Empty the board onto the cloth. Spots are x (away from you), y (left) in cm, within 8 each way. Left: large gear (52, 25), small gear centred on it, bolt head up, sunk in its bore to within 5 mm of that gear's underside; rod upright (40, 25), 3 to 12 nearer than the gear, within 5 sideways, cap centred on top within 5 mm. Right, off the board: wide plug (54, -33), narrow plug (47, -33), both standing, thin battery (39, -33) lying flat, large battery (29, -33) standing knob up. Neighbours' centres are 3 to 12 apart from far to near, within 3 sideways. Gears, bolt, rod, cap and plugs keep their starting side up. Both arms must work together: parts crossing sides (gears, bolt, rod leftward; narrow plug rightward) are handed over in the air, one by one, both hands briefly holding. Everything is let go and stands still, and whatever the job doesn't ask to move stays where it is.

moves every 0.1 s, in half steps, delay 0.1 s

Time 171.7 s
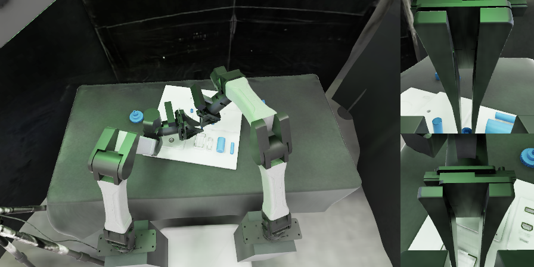C559 R496698377431570483477501597009 L497699379597503523523502403027

hold
L500500500500500500494
L500500500500500500494
L500502500500500500488
L500500500500500500491
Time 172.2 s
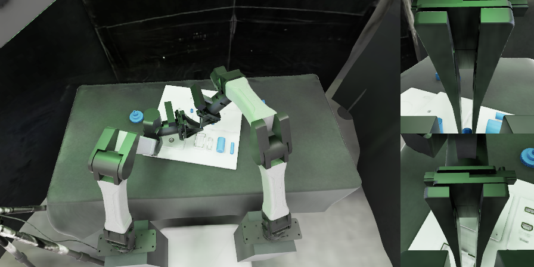C559 R496698377431570483477501597009 L497699379597503523523502403017

L500500498500500500491
L500500498500502500494
L500500498500502500495
L500500498500502500495
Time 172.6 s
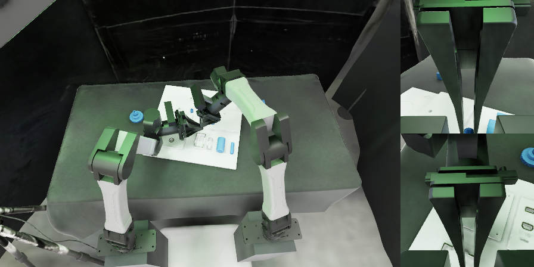C559 R496698377431570483477501597009 L497699379597503524524502403010

L500500498500502500504
hold
hold
hold
